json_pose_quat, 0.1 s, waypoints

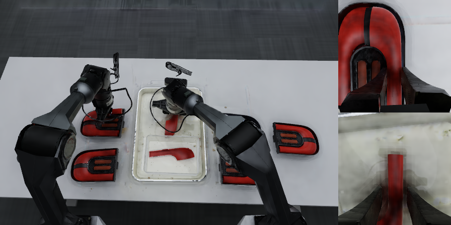R 407 -15 22, 19 -3 -98, -12 -99 1, 36. L 389 237 70, 0 11 -99, 100 -5 -1, 20. Camera 1 -2 856, 43 1 -90, 0 -100 -2
{"right": {"position": [0.407, -0.015, 0.022], "rotation": [0.010, 0.994, -0.058, 0.094], "gripper": 0.036}, "left": {"position": [0.389, 0.237, 0.070], "rotation": [0.040, -0.724, -0.687, -0.036], "gripper": 0.020}}

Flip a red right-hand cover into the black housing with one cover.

{"right": {"rotation": [0.006, 0.994, -0.058, 0.089]}, "left": {"position": [0.390, 0.238, 0.067], "rotation": [0.034, -0.722, -0.690, -0.041], "gripper": 0.000}}
